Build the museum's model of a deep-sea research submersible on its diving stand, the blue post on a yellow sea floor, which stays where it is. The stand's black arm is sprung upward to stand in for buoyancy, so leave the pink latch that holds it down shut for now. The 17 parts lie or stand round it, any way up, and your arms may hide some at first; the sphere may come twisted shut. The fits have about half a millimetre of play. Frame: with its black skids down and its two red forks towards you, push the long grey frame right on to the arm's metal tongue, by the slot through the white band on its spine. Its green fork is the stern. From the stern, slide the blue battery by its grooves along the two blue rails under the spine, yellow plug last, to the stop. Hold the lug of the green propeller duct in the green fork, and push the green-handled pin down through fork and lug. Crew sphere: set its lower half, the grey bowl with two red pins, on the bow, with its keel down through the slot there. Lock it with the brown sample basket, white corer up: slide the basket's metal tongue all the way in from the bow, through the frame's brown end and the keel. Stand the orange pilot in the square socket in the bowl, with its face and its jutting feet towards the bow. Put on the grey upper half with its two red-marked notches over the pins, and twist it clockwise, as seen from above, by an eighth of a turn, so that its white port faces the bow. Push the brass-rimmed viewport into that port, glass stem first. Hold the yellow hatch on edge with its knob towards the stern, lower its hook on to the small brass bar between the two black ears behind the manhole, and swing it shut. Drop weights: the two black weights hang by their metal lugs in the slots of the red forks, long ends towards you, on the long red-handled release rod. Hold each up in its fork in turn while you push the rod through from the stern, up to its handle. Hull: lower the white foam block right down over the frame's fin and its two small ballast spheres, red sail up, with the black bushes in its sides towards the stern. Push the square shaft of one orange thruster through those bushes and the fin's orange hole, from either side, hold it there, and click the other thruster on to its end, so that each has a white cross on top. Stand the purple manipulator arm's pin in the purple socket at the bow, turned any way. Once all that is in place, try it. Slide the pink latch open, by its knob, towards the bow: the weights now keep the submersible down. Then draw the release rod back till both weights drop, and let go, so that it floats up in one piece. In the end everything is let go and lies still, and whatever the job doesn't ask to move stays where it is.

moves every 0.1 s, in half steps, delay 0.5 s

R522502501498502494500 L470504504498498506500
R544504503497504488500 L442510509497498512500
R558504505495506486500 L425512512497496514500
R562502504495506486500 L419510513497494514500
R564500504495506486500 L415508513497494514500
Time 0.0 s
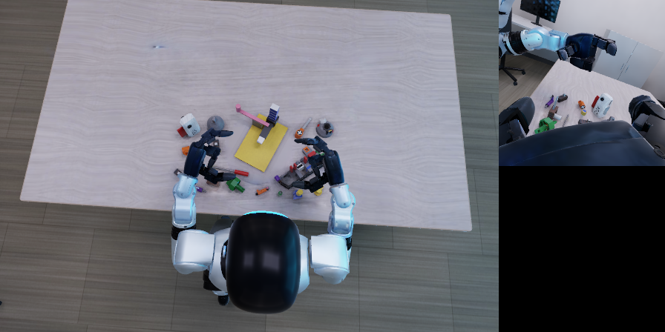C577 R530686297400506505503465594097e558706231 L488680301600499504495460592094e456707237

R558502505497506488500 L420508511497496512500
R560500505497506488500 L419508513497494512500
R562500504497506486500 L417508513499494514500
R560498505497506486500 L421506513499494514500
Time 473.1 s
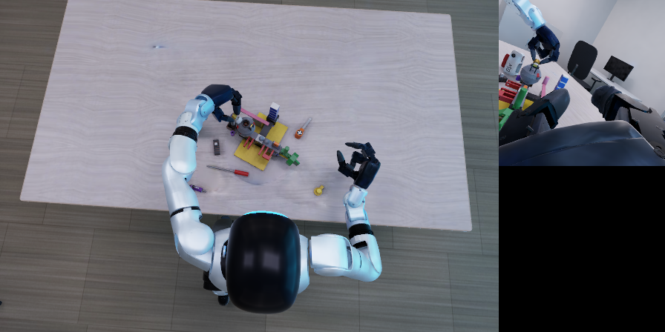C577 R567700311425488565561451562023e574696235 L489714342538586466556508583017e460671291

L506496500
L506496500
L508496502
L508498500
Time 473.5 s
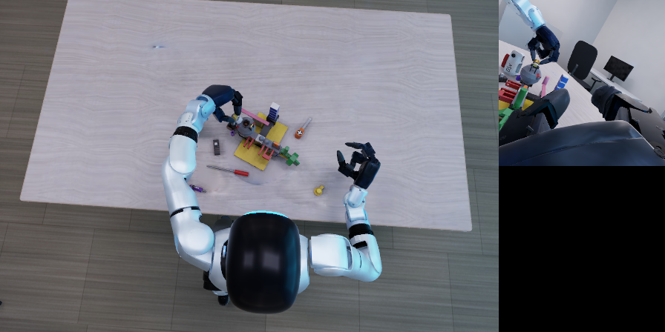C577 R567700311425488565561451562023e574696235 L489714342538586466555508583017e460671291

L508498500
L510498497
L500500500500500500490
hold
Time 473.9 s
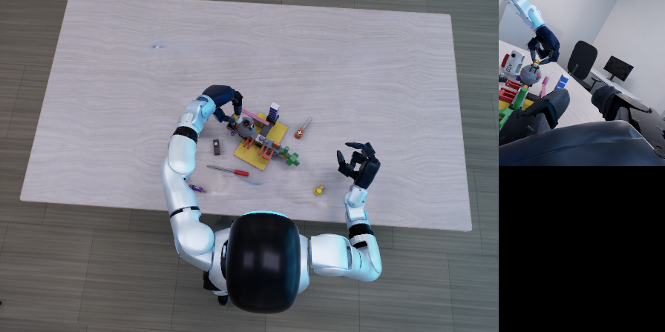C577 R567700311425488565561451562023e574696235 L490714342538586467555508583017e460670291

hold
hold
hold
L500498500
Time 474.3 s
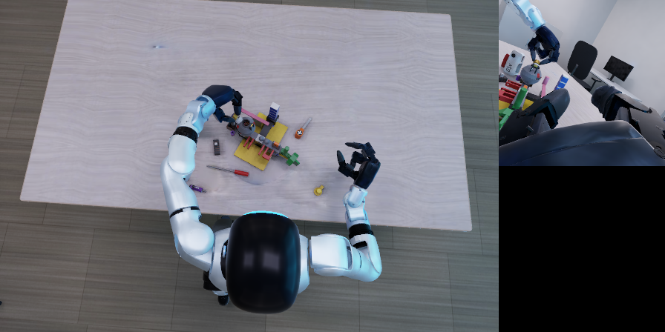C577 R567700311425488565561451562023e574696235 L490714342538586467554508584017e460670291

L498498502
L494496504500504500490
L494496504
L496494504
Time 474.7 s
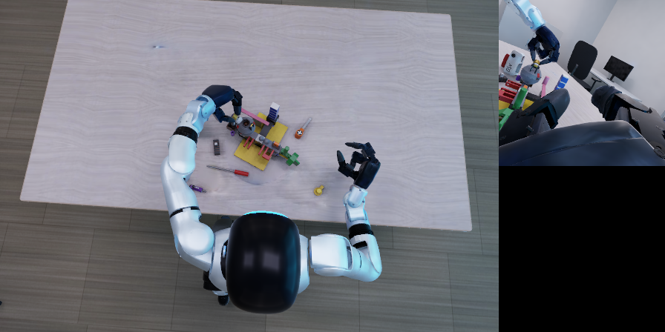C577 R567700311425488565561451562023e574696235 L489714342538587467555508583016e460671291

L496496502
L500498502
L502500500
hold
L502500500
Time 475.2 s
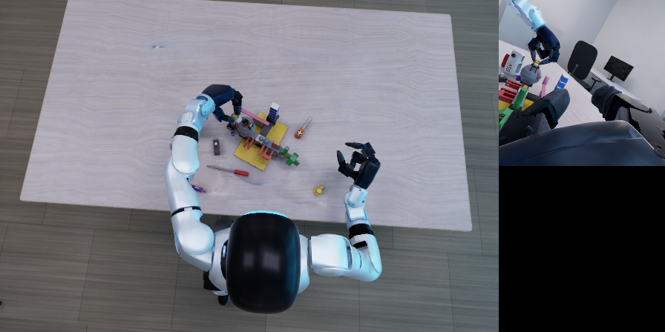C577 R567700311425488565561451562023e574696235 L489714343537587466557508582016e462672291

hold
hold
hold
hold
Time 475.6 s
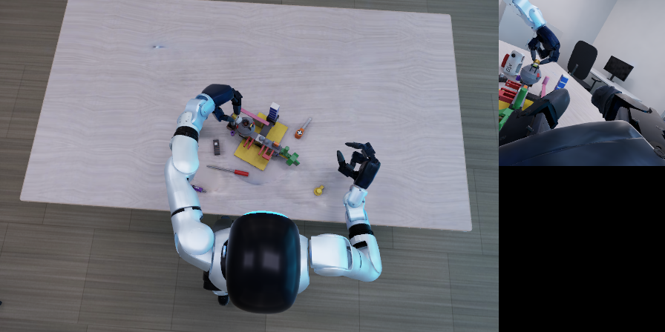C577 R567700311425488565561451562023e574696235 L489714343537586466557508582016e462672291

hold
hold
hold
L498498502502498498490
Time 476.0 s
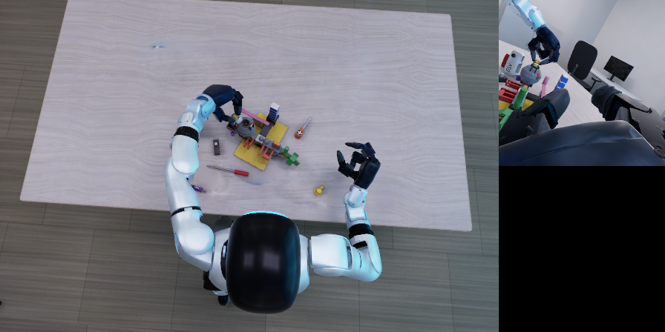C577 R567700311425488565561451562023e574696235 L489714343537586466557508582016e462672291

hold
L500500500
hold
L502502498
L504502500
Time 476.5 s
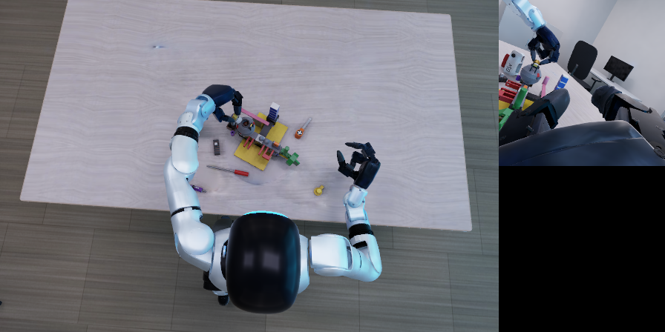C577 R567700311425488565561451562023e574696235 L489714343537586466556508582016e461671291

L504502498
L504502500
L508502498
L506502498
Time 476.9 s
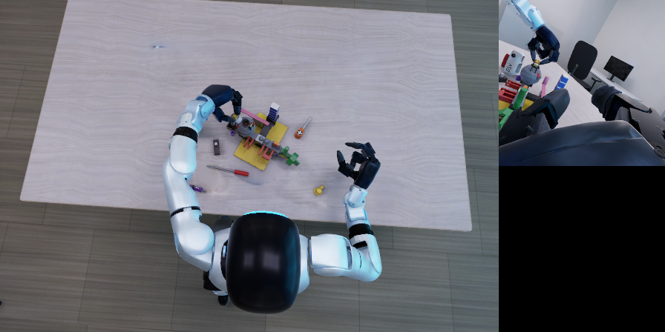C577 R567700311425488565561451562023e574696235 L489714343538586467556507583016e460671291

L508502498
L508502496
L508502496
L510502493
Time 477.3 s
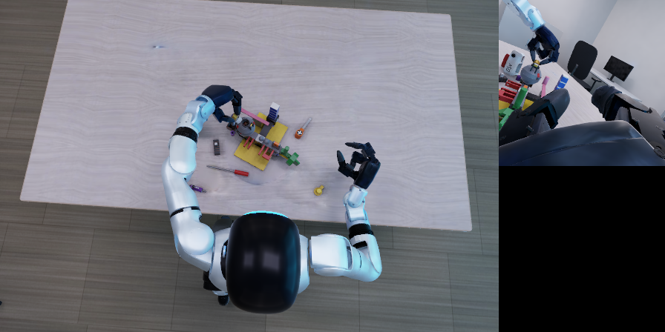C577 R567700311425488565561451562023e574696235 L489714343538587467555507583016e460671291

L510502495
L510502495
L508502496
L508502496
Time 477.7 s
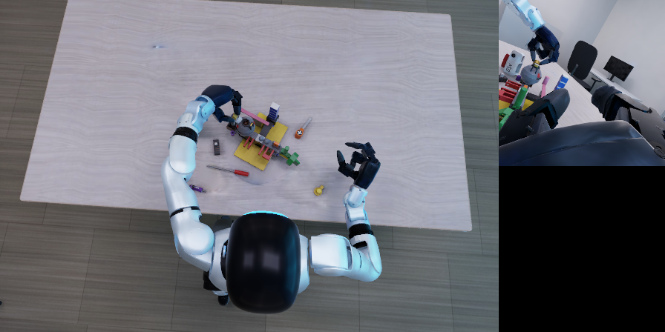C577 R567700311425488565561451562023e574696235 L489714343538587468555507583016e460671291

L508502498
L508502498
L510502495
L510502495
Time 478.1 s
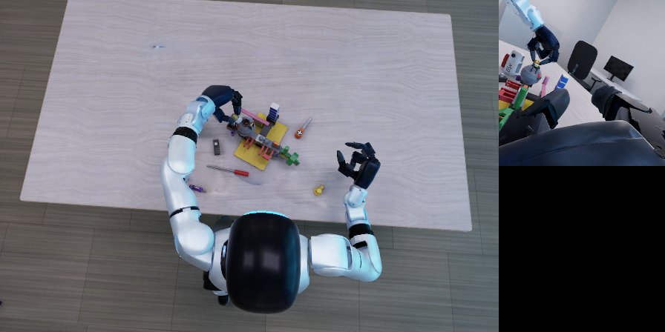C577 R567700311425488565561451562023e574696235 L489714343538587468554507584016e459670290

L510502495
L510502495
L510502495
L510502495
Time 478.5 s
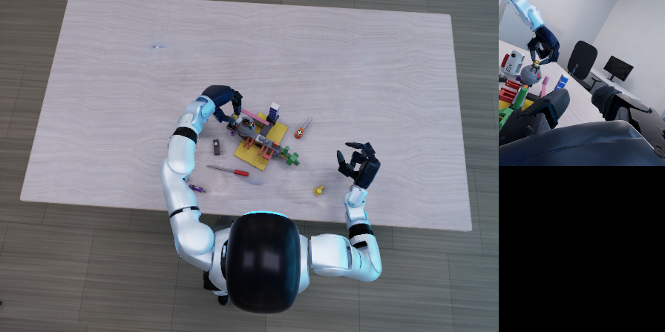C577 R567700311425488565561451562023e574696235 L489714343538587468554507584016e459670291

L510502495
L510502495
L510502495
L500500500500500500490
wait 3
L498498500
L498494500498502500490
L496492500
L492490504498504500490
L494492504
L496494504
L494498500
L496500500
hold
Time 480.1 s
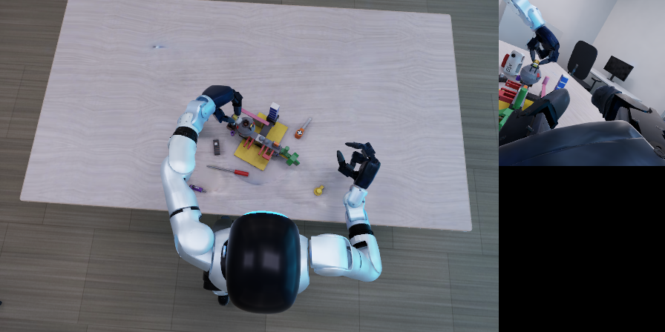C577 R567700311425488565561451562023e574696235 L490714342537586465557509582016e460671291

L498500502
hold
L496500502
L494500502
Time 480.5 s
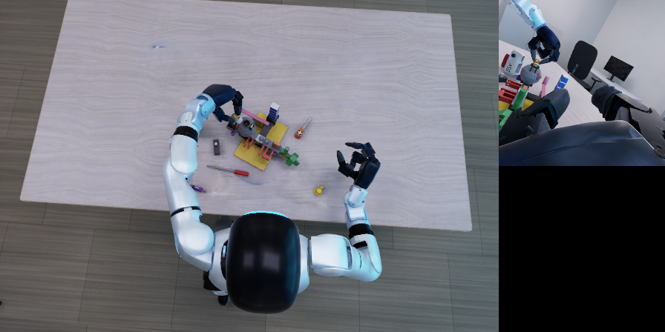C577 R567700311425488565561451562023e574696235 L490714342537586465557508581016e461671291

L494498502
L494498502
L494498502
L494498502
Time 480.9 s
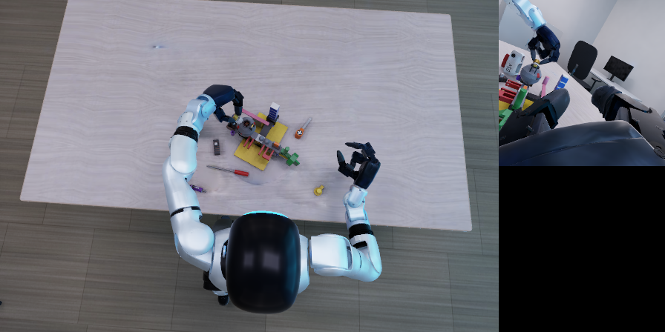C577 R567700311425488565561451562023e574696235 L490714342537586465557508582016e461671291

L494498502
L496500502
L496498504
L496498504
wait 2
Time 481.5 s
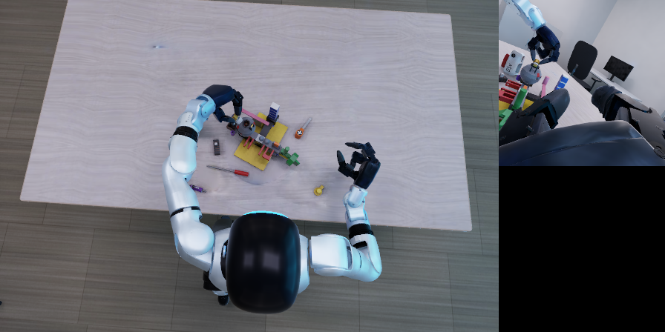C577 R567700311425488565561451562023e574696235 L490714342537586465557508582016e460671291

hold
hold
L500500500500498498490
hold
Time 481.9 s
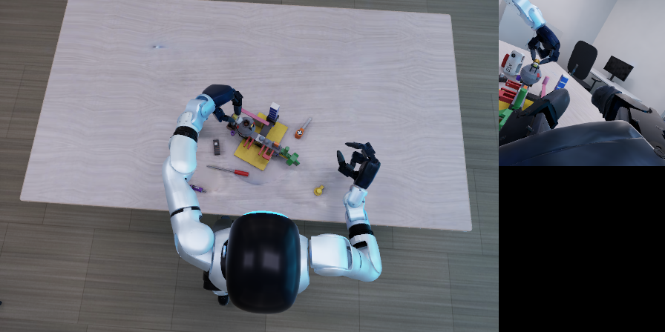C577 R567700311425488565561451562023e574696235 L489714342537586466557508582016e461671291

L502500498
L500500500
L500502500
L502502500
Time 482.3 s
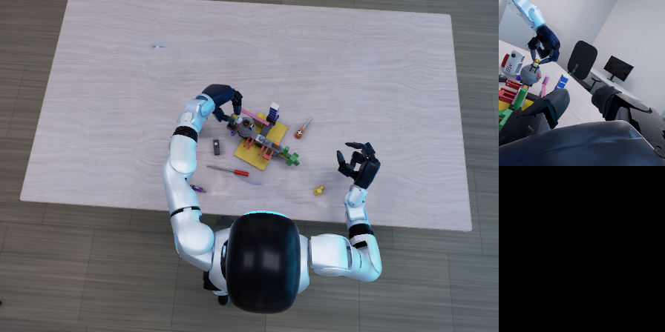C577 R567700311425488565561451562023e574696235 L489714343537586466557508582016e460671291

hold
L502502498
L502502500
hold
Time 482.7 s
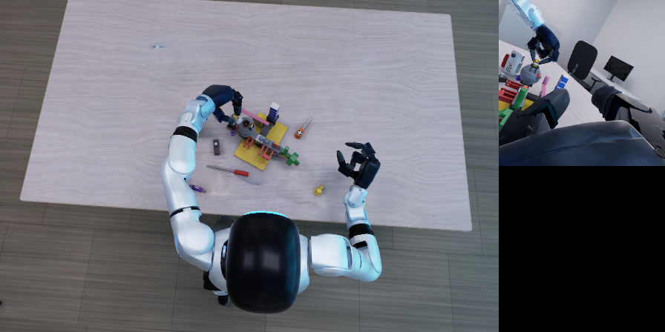C577 R567700311425488565561451562023e574696235 L489714342537586466556508582016e460671291

L504502500
L504502498
L504504498
L506504498
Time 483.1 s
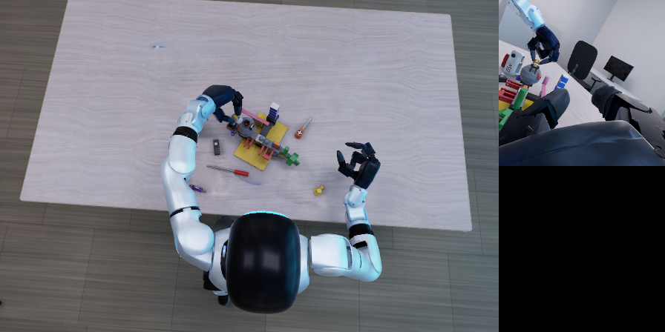C577 R567700311425488565561451562023e574696235 L490714342538586466556508582016e460671291

L506502498
L506504496
L508504496
L506502498
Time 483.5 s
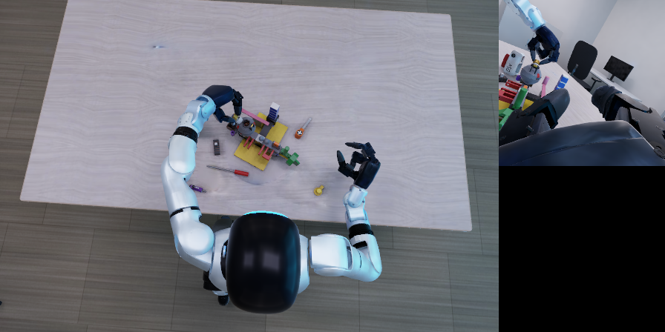C577 R567700311425488565561451562023e574696235 L490714342538586467556508583016e460671291

L506502498
L506502496
L508502496
L508502496
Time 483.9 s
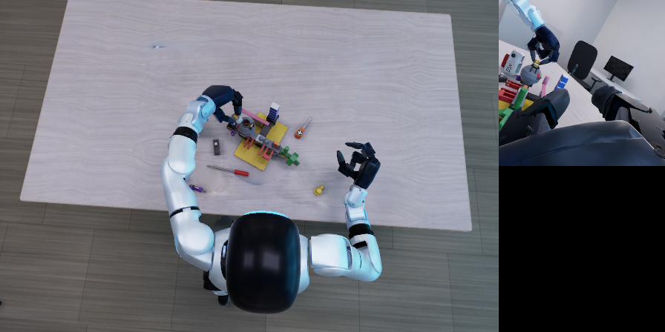C577 R567700311425488565561451562023e574696235 L490714342538586467555507583016e460670291

L506502496
L506502496
L506502498
L506502498
L506502496
L508502496
L508502496
L506502498
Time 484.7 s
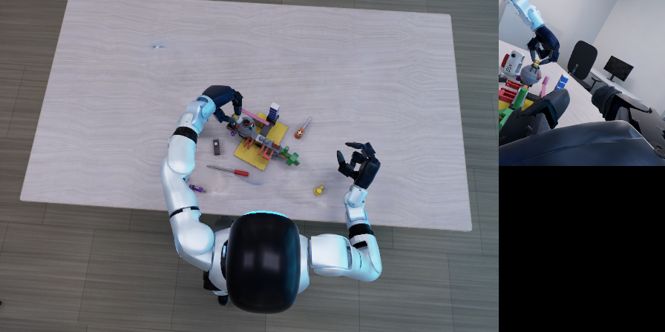C577 R567700311425488565561451562023e574696235 L490714342538586467555507583016e460670291

L506502496
L508502496
L506502496
L506502498
L506502496
L508502496
L508502496
L506502498
L506502496
L506502496
L506502496
L504502498
L506502498
L506502498
L504500498
L504502498
L504502498
hold
L504502498
L504502498
L504502498
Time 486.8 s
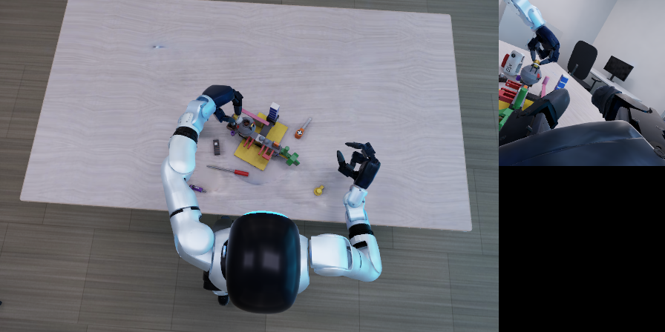C577 R567700311425488565561451562023e574696235 L490714342538586467556508583016e460671291

L504502496
L504502496
L504502498
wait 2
L504500498
L504500498
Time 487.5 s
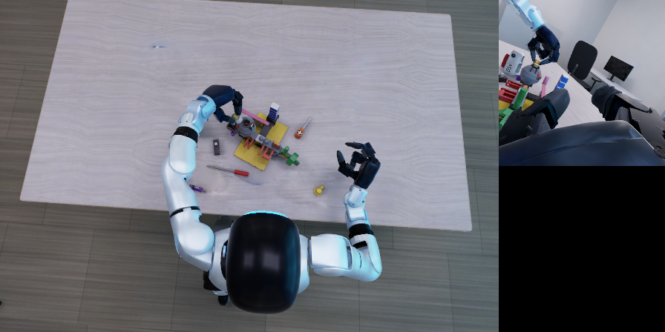C577 R567700311425488565561451562023e574696235 L490714342538586467556508583016e460671291

L504500498
L502502498
L504500498
L504500498
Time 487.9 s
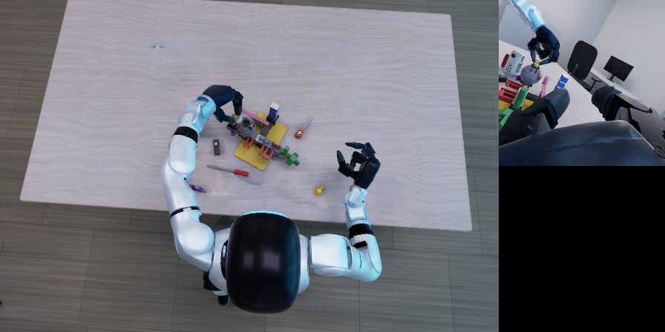C577 R567700311425488565561451562023e574696235 L490714342538586467556508583016e460671291

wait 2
L502502498
L504502498
L504502498
L504502498
L506502496
L506504496
L508504496
L508504496
L508504496
L510504493
L500500500500500500490
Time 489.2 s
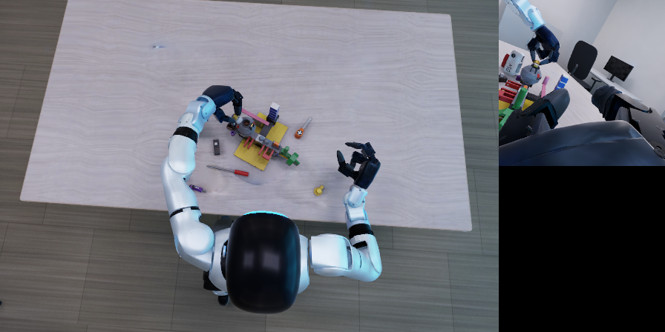C577 R567700311425488565561451562023e574696235 L490714342538586467555507583016e460670291

hold
hold
hold
L504502498
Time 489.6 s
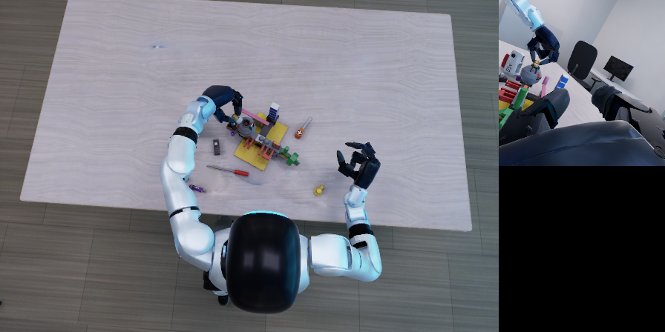C577 R567700311425488565561451562023e574696235 L490714342539586468554507584016e459670290

L502502498
L502500498
L500500500
hold
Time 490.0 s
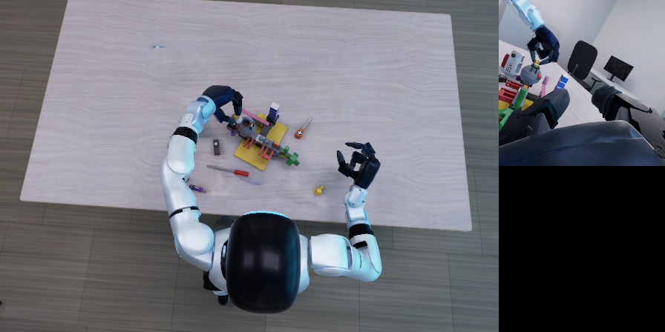C577 R567700311425488565561451562023e574696235 L490714342538586468555507584016e459670290

hold
hold
hold
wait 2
L502500500
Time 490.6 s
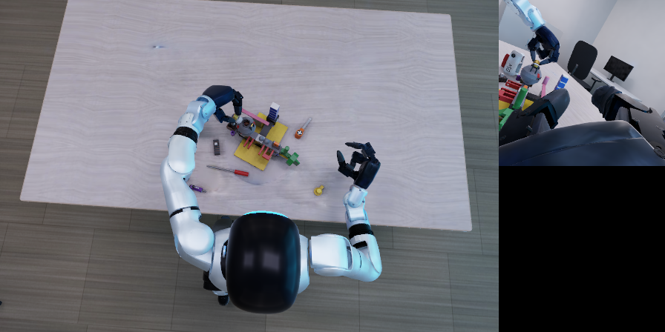C577 R567700311425488565561451562023e574696235 L490714342538586467555507583016e459670291

L502502498
hold
L502502498
L502502498
L504502498
L504504498
L504504498
L506502496
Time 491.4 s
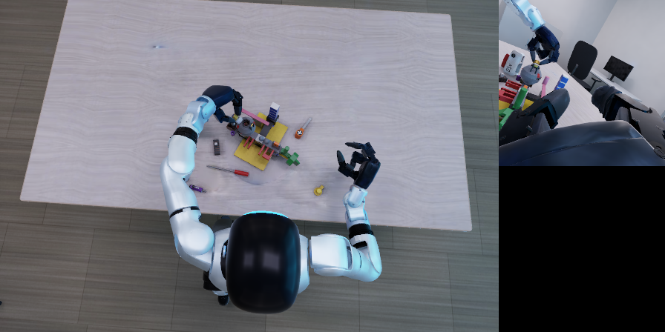C577 R567700311425488565561451562023e574696235 L490714342539586467555507584016e459670290

L506504496
L508504494
L500500500500500500490
hold
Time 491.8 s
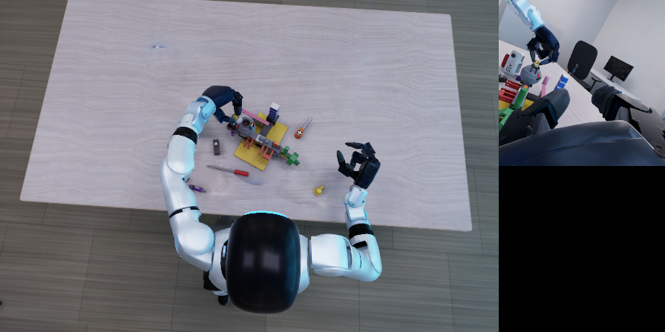C577 R567700311425488565561451562023e574696235 L490714342539586468554507584016e459670290

hold
hold
hold
L502502498500500500521
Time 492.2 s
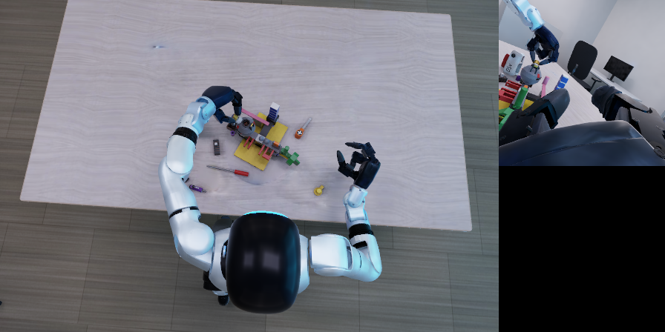C577 R567700311425488565561451562023e574696235 L490715342539586468553507584016e459670290

L502502498500500500521
L502500500500500500517
L494500504500498502511
L492498504502498502508
L490498505502498502507
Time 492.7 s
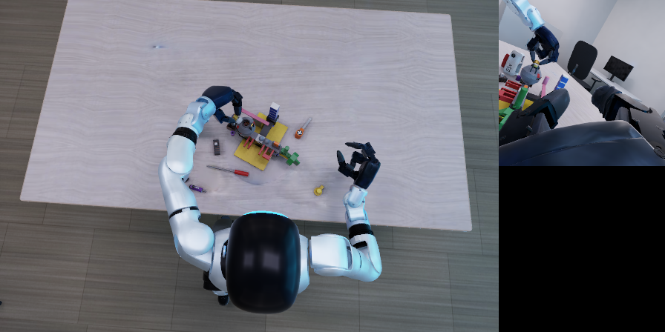C577 R567700311425488565561451562023e574696235 L490714342539586468553507584016e459670290

L490498505502496502506
L488498507502496502505
L488498505502496502505
L488498505502496502505
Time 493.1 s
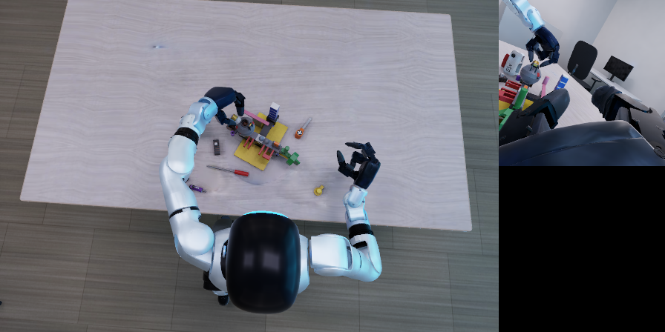C577 R567700311425488565561451562023e574696235 L491715341539586467555507583026e459670290

L490498505
L488498507
L488498507
L488496507
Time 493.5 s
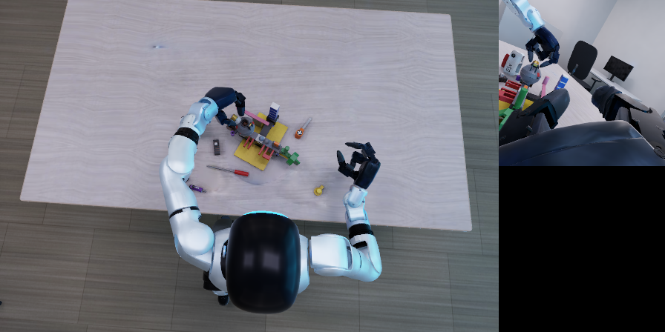C577 R567700311425488565561451562023e574696235 L491715341539586467555507583027e459670290

L490498505
L490498505
L490498505
L488496507
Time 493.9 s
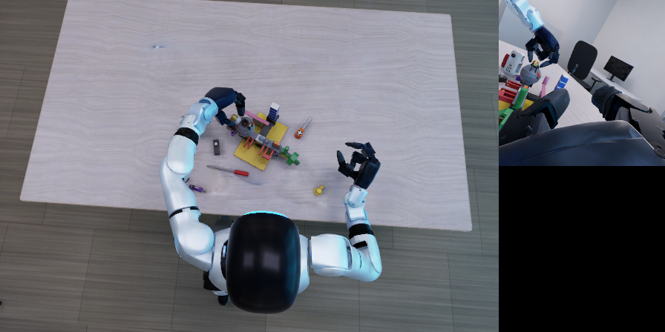C577 R567700311425488565561451562023e574696235 L491715341539586467555507583028e459670290

L488496507
L488496507
L488496507
L488496507
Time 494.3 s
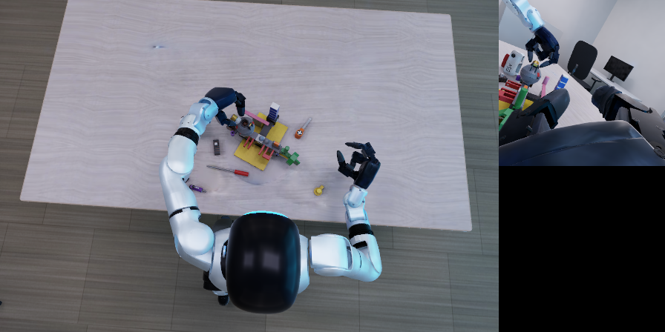C577 R567700311425488565561451562023e574696235 L492715341539586467555507583028e459670290

L488496507
L488496507
L488496507
L488496507
L492498504
L494498504
L494498502
L494498502
L496498502
L496498502
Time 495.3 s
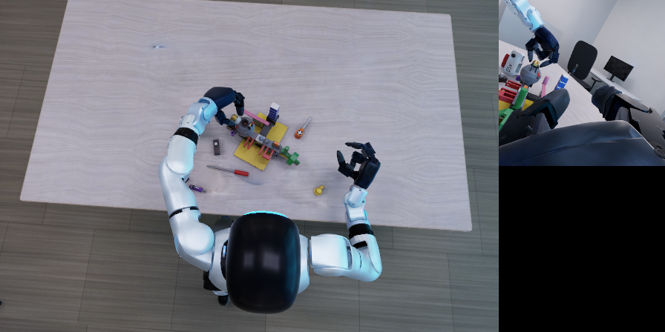C577 R567700311425488565561451562023e574696235 L491715342539586467554507584028e459670290

L496498502
L488482509
L481464513
L473462512501492490500
L470470506501484480500
L474490496500478470500
L481506489500476466500
L492506492501482476500
L494502494503484478510
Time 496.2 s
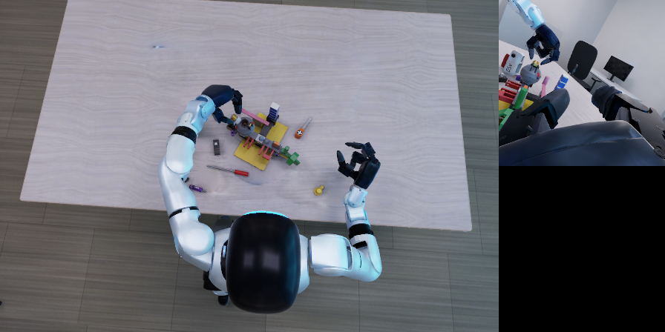C577 R567700311425488565561451562023e574696235 L488711343540586468553507584028e457669290

L494502494503484480510
L488506493501482478509
L494500496501488482507
L500502496501490486506
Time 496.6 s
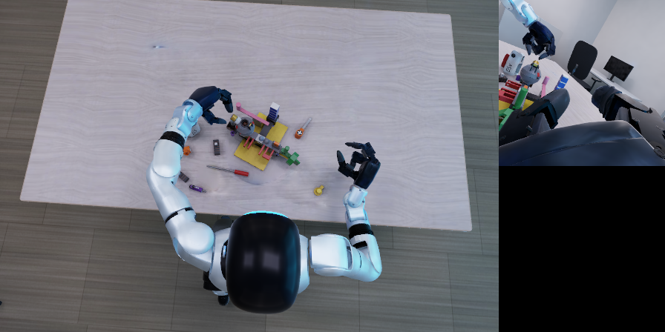C577 R567700311425488565561451562023e574696235 L483712342557578474542500591028e451670287

L504502496503492488505
L506506492501492488505
L504502494502494492505
L502498498502496496505
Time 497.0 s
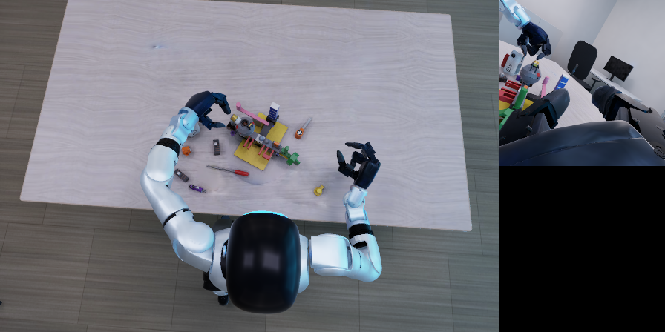C577 R567700311425488565561451562023e574696235 L481713340567571479534496594032e447671285

L500496500502498498505
L498498502500498500505
L498498502500498500505
hold
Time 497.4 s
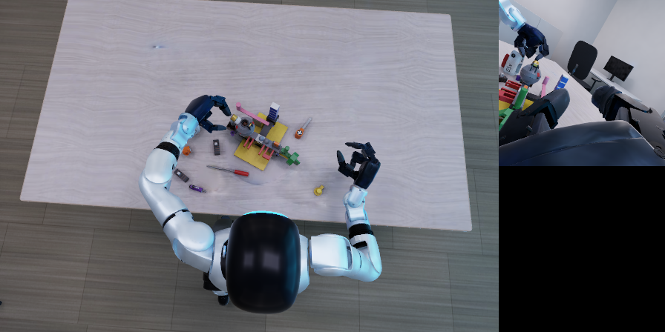C577 R567700311425488565561451562023e574696235 L482714339572567482530494595033e446672284

L498496502
L498496502
L498496502
hold
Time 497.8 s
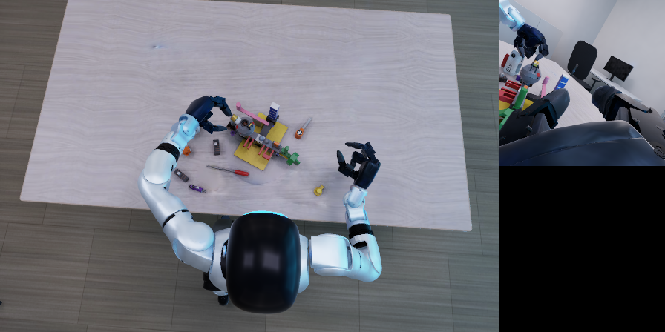C577 R567700311425488565561451562023e574696235 L482714339572567483529493596033e446672283

hold
hold
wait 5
L502502498500502498500
L504502496
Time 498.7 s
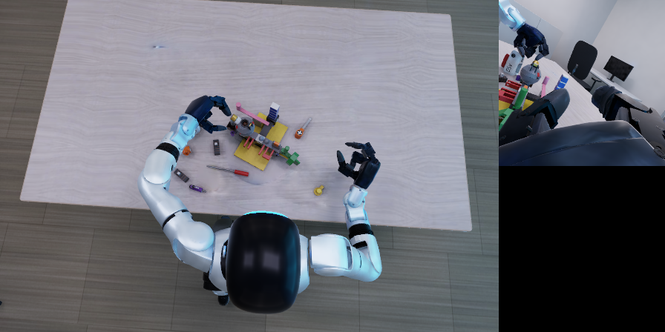C577 R567700311425488565561451562023e574696235 L482714339572567483528493596034e446672283

L504504496
L506506494
L506506494
L506506494
L504508494
L504508494500498502500
L504508494
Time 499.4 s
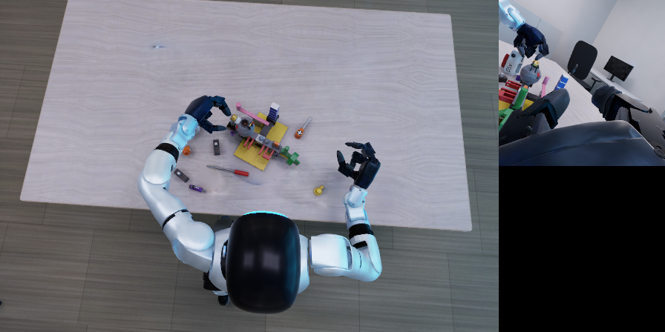C577 R567700311425488565561451562023e574696235 L482714339573566483529493596034e446672283

L502510494
L504508496
L504508496
L504508494
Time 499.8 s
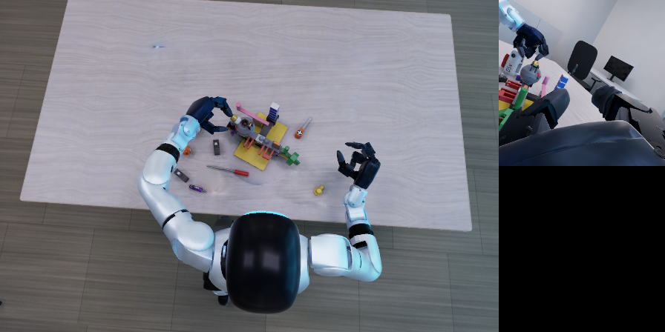C577 R567700311425488565561451562023e574696235 L483714338573566484528492596034e445672283

L504508494
L504508494
L504510494
L504510494
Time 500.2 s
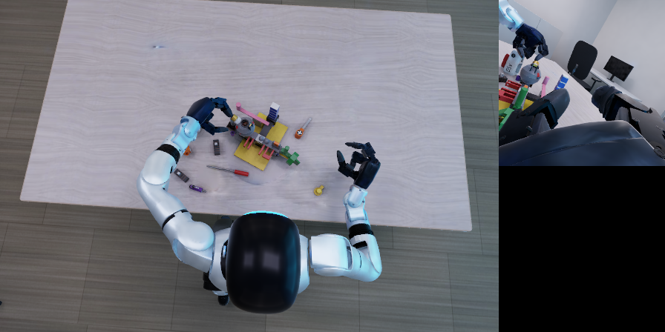C577 R567700311425488565561451562023e574696235 L483715338573566485527492596034e445672283

L506510494
L506510492
L508512492
L507512490
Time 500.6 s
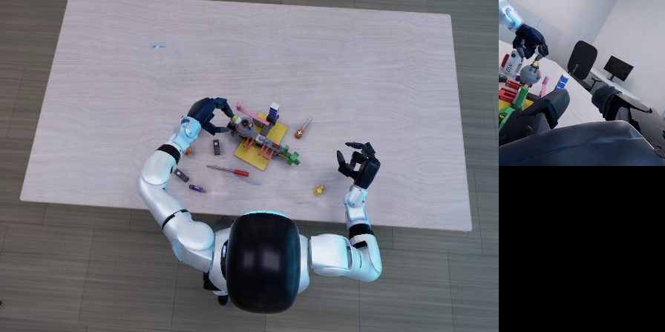C577 R567700311425488565561451562023e574696235 L484715338574566485527491596034e445672283

L507512490
L507512490
L505512490
L505512490
